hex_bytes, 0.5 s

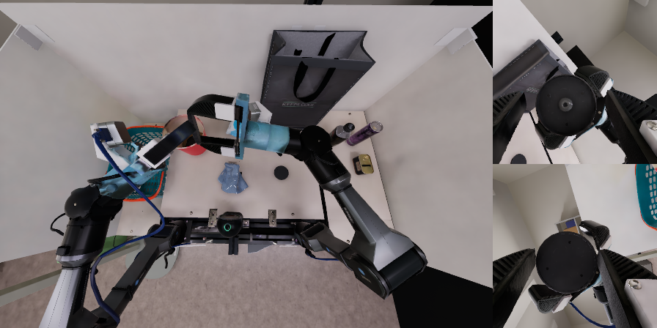R -104 270 165, -99 -3 17, -8 95 -31, 74. L -124 264 159, 75 -12 65, 33 -78 -53, 93. Camera 690, 0 96 28, 100 0 0

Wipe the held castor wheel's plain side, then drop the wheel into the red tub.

8028037FF8008008006B47CF79E82C7F77FE8191FC
